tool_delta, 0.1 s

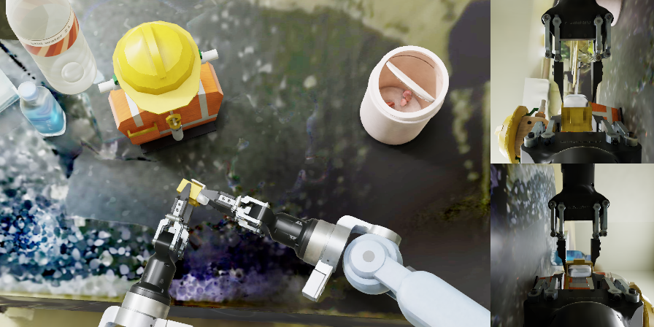R -62 1103 295, -91 10 41, -9 -100 4, 42. L -95 1104 304, 32 0 95, 8 100 -3, 43. Camera 1231, 0 95 31, 100 0 0

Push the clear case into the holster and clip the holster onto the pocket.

R500500500500500500507 L500500500500500500457
